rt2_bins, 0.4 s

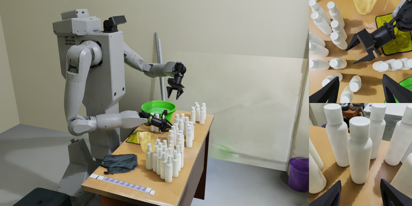R 490 77 70, 87 32 -37, 35 -94 0, 53. L 468 142 270, -8 -56 -82, -99 17 -2, 58. Camera 973 -1588 884, -33 88 -34, 94 35 0

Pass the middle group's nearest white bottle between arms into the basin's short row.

0 156 141 117 129 127 128 107 128 128 128 128 128 128 87
